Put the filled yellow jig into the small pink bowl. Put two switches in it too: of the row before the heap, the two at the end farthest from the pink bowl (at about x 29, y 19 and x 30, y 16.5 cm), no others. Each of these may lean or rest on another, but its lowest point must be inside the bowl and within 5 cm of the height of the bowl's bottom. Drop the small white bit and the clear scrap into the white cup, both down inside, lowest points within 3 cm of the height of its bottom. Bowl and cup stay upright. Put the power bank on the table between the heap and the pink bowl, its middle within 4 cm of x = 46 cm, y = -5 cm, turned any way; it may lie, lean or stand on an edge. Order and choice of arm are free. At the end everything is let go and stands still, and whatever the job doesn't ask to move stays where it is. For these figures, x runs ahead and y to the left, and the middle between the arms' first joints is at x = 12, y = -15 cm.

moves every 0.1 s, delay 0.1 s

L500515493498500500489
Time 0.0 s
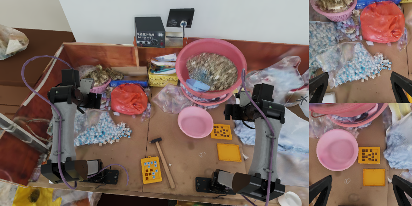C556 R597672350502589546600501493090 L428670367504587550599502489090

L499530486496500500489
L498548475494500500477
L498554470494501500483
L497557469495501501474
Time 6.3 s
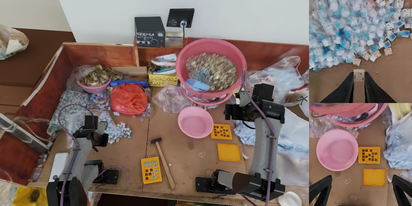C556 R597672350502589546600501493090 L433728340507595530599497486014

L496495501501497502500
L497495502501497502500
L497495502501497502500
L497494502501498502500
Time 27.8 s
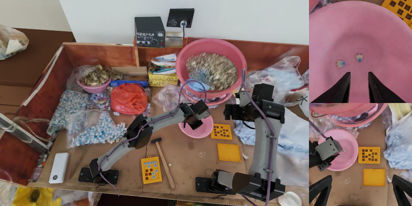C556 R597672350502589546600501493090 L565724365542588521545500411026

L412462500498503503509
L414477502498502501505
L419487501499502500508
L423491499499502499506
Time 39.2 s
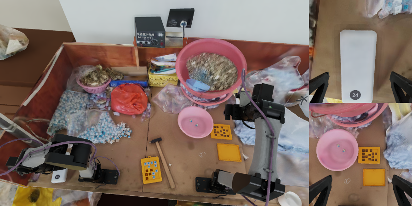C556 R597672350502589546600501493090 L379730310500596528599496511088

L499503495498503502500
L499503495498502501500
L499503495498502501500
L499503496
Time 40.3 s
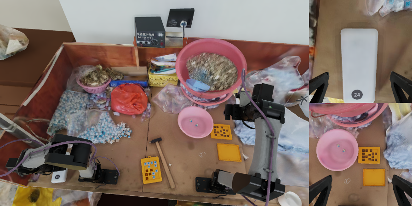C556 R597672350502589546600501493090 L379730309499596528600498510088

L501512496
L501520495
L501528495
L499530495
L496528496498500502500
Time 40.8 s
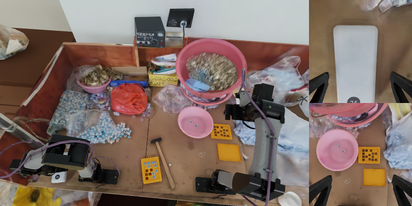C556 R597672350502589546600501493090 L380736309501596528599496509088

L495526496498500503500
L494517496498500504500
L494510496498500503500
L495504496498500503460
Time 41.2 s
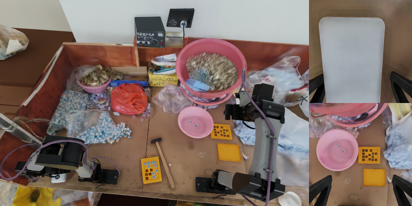C556 R597672350502589546600501493090 L380742309501596528599496509088

L497504496498500502460
L500503496498500501460
L501503496498500500460
L500503496498500500460
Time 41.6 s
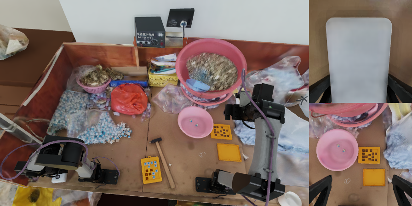C556 R597672350502589546600501493090 L379742309499596528600498509067

L501503496498500500460
L501503496
L500503496
L501503496
L501503496
L501503496
L501503496
L501503496
L500503496
L500503496
L501503496
L501503496
L501503496
L500503496
L501489496
L501475496
L501461498
L499447502
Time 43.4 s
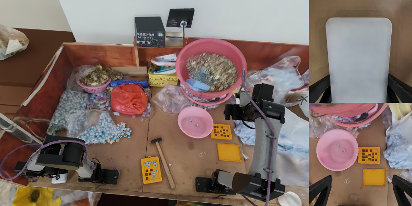C556 R597672350502589546600501493090 L380741308500597526599497510067

L496445517
L499450529
L505465536
L507476536503498498490
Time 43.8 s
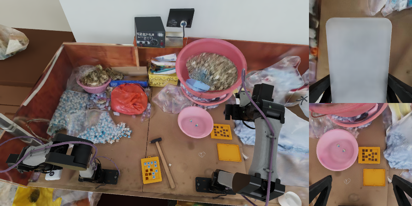C556 R597672350502589546600501493090 L378729312499597524600500507067

L504483523503496499490
L498484514503496501490
L494484508503496503490
L493484507503497504490
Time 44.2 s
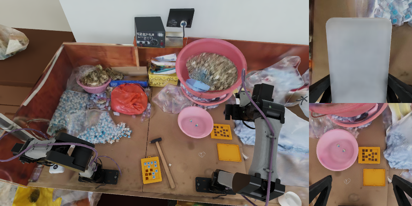C556 R597672350502589546600501493090 L382727318503597524600495507067

L493484507503498504490
L493484507503499504490
L493484507503499504490
L493484507503499504490
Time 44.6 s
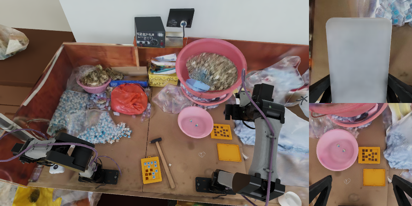C556 R597672350502589546600501493090 L382728317503597523599495509067

L493483507503499504490
L493483507504500504490
L493483507504500504490
L492483508504500504490
L492483508504500504490
L504470515504504505490
L516457521504508504490
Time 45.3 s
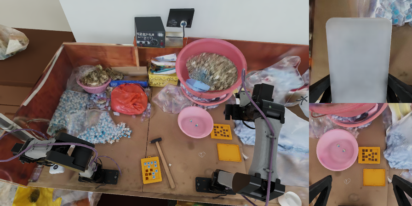C556 R597672350502589546600501493090 L382727317503597523599495510067

L532457539504517504490
L544463553504523502490
L556477557504526500490
L560484554503524499490
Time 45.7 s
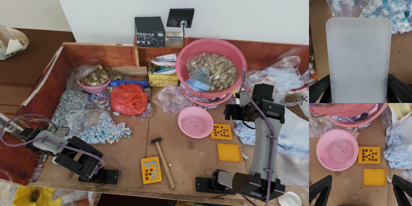C556 R597672350502589546600501493090 L392719329505597523599498487067

L561486548504521500490
L563488545504520500490
L566489540504518500490
L567490539504517500490
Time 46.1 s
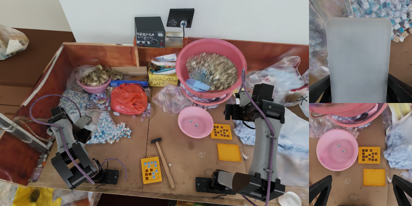C556 R597672350502589546600501493090 L413718344513597519589497455067

L568490537505516500490
L568489537505515499490
L570486539506514499490
L572483541508513498490
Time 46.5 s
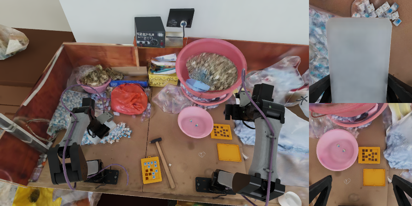C556 R597672350502589546600501493090 L436720351517598511575495434067

L575483540509513497490
L578483537508513497490
L580483534508513496490
L582483532508513496490
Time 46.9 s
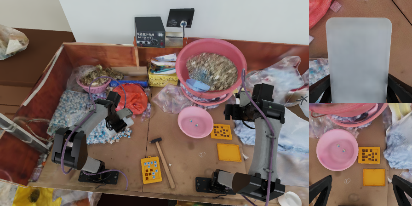C556 R597672350502589546600501493090 L459720358518598507559495419067

L577491529507511495490
L573500527507510495490
L558515524506506495490
L546524521506503495490
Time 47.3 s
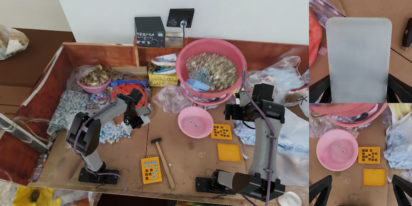C556 R597672350502589546600501493090 L481724364519598505546496411067

L534527519507500494490
L527527519508499494490
L520523516507499494490
L518519514506499494490
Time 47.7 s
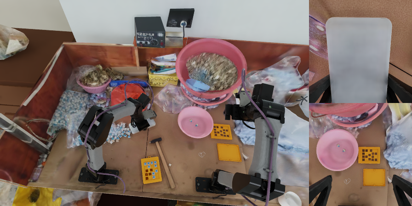C556 R597672350502589546600501493090 L487737366518598504544496410067

L517513513506499494490
L517509512506500494490
L515506509505500495490
L512504506503500496490
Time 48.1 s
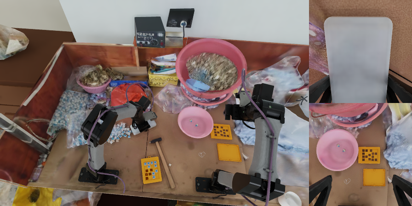C556 R597672350502589546600501493090 L489742368521598507544497410067

L509502504502500498520
L509502504502500498520
L509502503502500498518
L507501502
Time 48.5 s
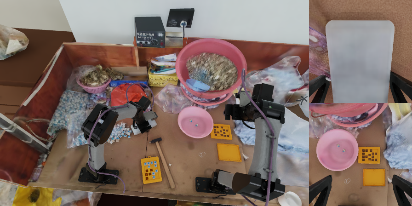C556 R597672350502589546600501493090 L490743369522597509544498410085

L506501500
L505501499
L505501499
L505502499
L505501499
L505501499
L505501498
L505501499
L505501499
L505501499
L505501499
L505501499
L505501499
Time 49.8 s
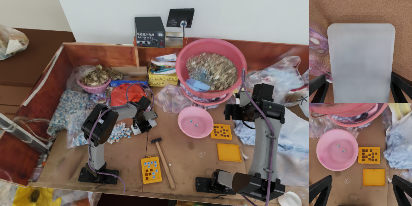C556 R597672350502589546600501493090 L490743370523597510544499410086

L504501499
L503501500
hold
hold
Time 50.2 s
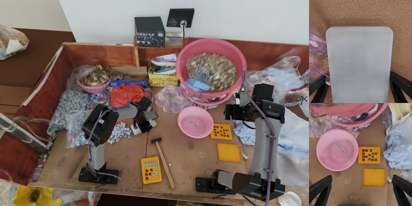C556 R597672350502589546600501493090 L491743370523597510544499410086

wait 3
R482503491499493499500 L501483500499498500500
R465506482498486499500 L501465500499495501500
R443511468496477498500 L501449493497488502500
R433513458495472497500 L501438487497482503500
R431517451494468495500 L498447471494473505500
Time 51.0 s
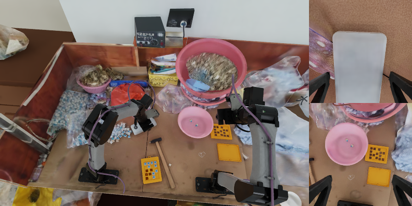C556 R583673345495589545599501511090 L493737369521597509549497413086

R434521448493468494500 L496461460491465507500
R446525447493469492494 L492479451488460508493
R455527448495470490494 L491487450487457509493
R467529452498471487494 L491487452488455508493
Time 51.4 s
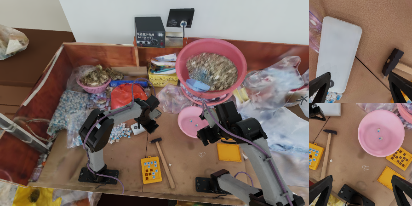C556 R559679328481592535585498552086 L496728358514599504572492431081

R472529456501471486500 L490488452488454508500
R476529463505472486500 L489489451488454509495
R477528469508472486500 L490489450488454509500
R474528475513473487495 L491496448487455508495
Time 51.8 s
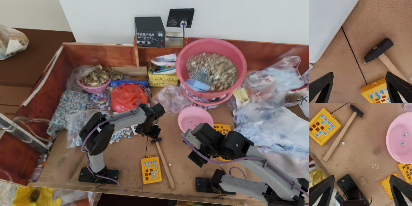C556 R546688311481594526556488582082 L497727344506600496594493465075

R470527480516473489495 L492501446487455508500
R465527482520474491495 L492512455489464506500
R461527483522474494500 L494518466492473504500
R455528481525474497500 L496511482497483501500
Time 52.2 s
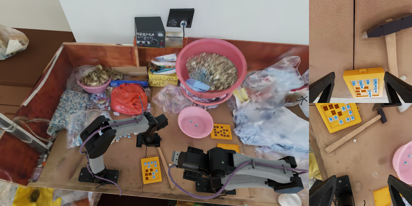C556 R536698300481593531519472594076 L496732329500599484600500501071

R452528479527475499500 L500502493500490498500
R449527474530476503495 L502496499501494497500
R448528471531476506495 L500494500501497498500
R450531467532478510494 L497493499
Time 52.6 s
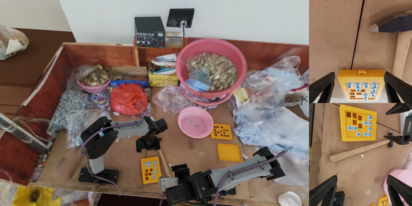C556 R523710288474585545484450585073 L496735326502598483599500512071

R451532466532478513500 L496493499
R456534464533479516500 L496493498
R460534464534480518500 L496493498
R468535466534481521495 L496493498
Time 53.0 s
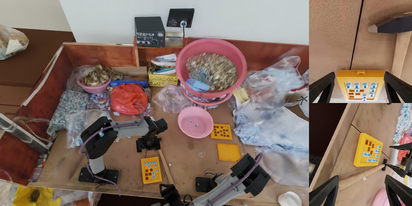C556 R511725274455568558466427559068 L496735326502599483599500513071

R474534469533482523495 L495493498
R481525477528486522500 L495493498
R485515482522489520500 L495493498
R488500490514494517500 L496494498
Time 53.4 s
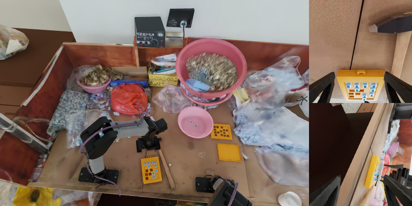C556 R506740263435543563467410528064 L496735326502599483599500513071

R492492497509497513500 L496494498
R496489502507499509500 L496495499
R499491504506500505500 L496496499
R502494505507500503500 L496496498
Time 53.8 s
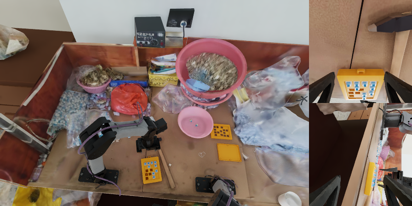C556 R503741260429533562476406523064 L496734326503599484599499513071

R502495506507500502500 L496496498
R502495506506500502500 L496496498
R503495506506500501500 L496496498
R503496506506500501500 L496496498
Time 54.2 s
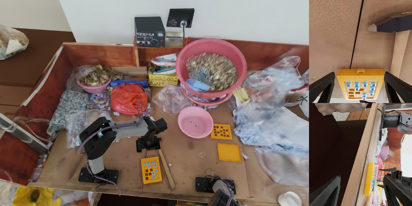C556 R502740260428532562477405523064 L496734326503599484599499513071

R503496506507500501500 L496497499
R503496506506500501500 L496498499
R503496506506500501500 L497500499
R503496506506500501500 L498500499
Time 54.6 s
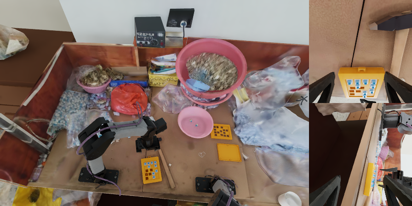C556 R502740260428532562477405523064 L496733326503599484599499513071

R504496507506501501500
R504496507506501501500
R504496507506501501500
R503495506506500501500
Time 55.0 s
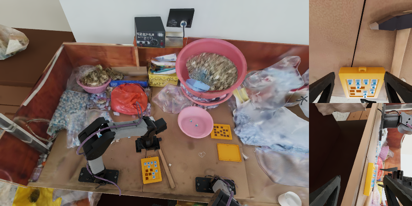C556 R502741260428532562477405522064 L495733326503599483599499513071

R503495506506500502500
R503495506506500502500
R501496510506500502500 L499507500
R499497513506500501500 L499514500
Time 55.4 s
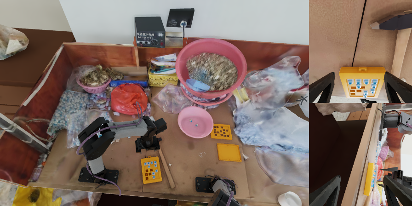C556 R502741260428532562477405522064 L495733326502599483599500513071

R498497516506501501500 L500521501
R495496516505501502500 L504524503
R494496515504501503500 L506526504
R494496515504500503500 L506527504
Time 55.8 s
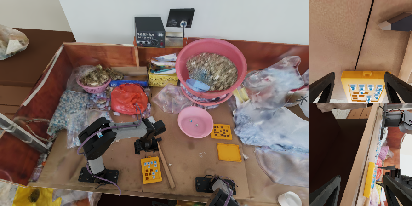C556 R502742264429531563476405520064 L494737325502598483599501513071

R493495514503500503500 L507520497
R493495513503500503500 L508513489
R494495508502500502500 L509508479
R496495504 L509506473
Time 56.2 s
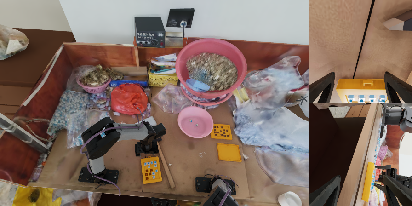C556 R500742268428530563476405518064 L494742322501598483599501512071

R498496502 L509503470
R500498503 L509502468500498498500
R502498504 L509502467500497498500
R502498505 L510502467500496498500
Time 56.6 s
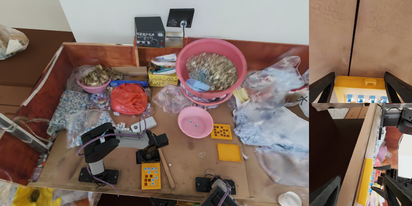C556 R499741267427529562477404518064 L495743312501599483599501510071

R502499505 L509502468500496499500
R502499505 L509502468499496499500
R502499505 L509501473499496498500
R503499505 L508501477499496498500
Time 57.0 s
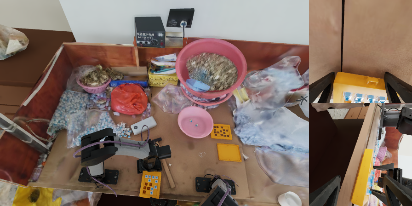C556 R499741267427529562477404518064 L497743301501599484599501511071

R503499505 L506502486499497498500
R503499505 L506501494500497498500
R503499505 L505501499
R503499505 L505501500
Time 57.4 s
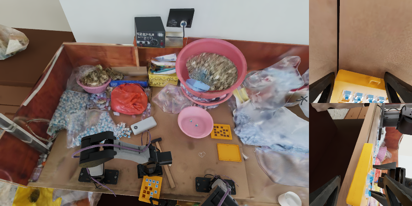C556 R499741267427529562477404518064 L498743296501599483599501513071

R503499505 L505501500
R502499505 L505501500
R502498504 L504501500
R501498503 L503501500
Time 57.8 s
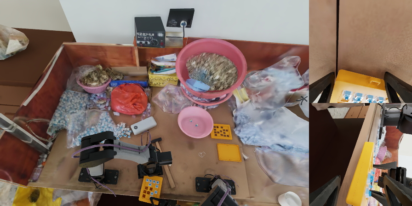C556 R500742268428529563477404518064 L498743296502599484599501514071

R500498501 L502501500
R500498501
R500497501
R500497501
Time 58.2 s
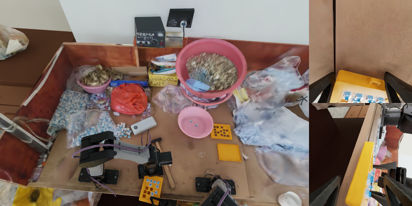C556 R500742268428529563477404517064 L499743296503599484599500514071

R500497501
R500498501
R500498501
R500498501
R500498501
R502497501501501501494 L498484508
R504498500501501501494 L495468516
R506497500501501501491 L482453528
R507497499501501502494 L470444539
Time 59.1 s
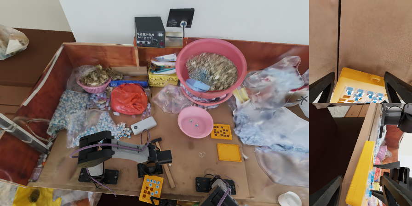C556 R500742269428529563476404517057 L499739298504599484599499515071

R505496499501501502460 L450448544499503502500
R503496498500500502460 L437455544499505505500
R501495499500500502464 L431460542500507506500
R501499499499500500481 L430461541502509506500
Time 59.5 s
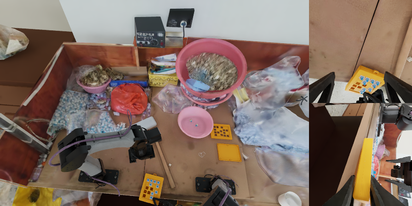C556 R501740269428525565480403514018 L487724314508599485598495520071

R501509496495498497486 L430463540507513505500
R501511496495498496486 L429465541512515505500
R501511496495498496487 L426469541518518506500
R501511496495498496490 L426471543522520506500
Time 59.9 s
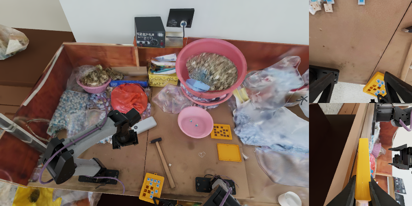C556 R501738269428522566482402513015 L466713328507600493598494518071

R500496496491498492490 L427474544527522506500
R499482497487498488490 L429477544529524507500
R497464500482499484490 L443483538526523507500
R497455503481500482490 L457488533522522508500
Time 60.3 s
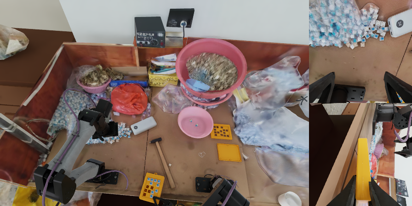C556 R501734270429530564477405519014 L443705341506598520599492508071

R501451510483501479490 L478493524514519506500
R506451515485501476490 L491495517509515504500
R513453521486502474490 L499496511506510502500
R517453524486503473490 L500497508504506501500
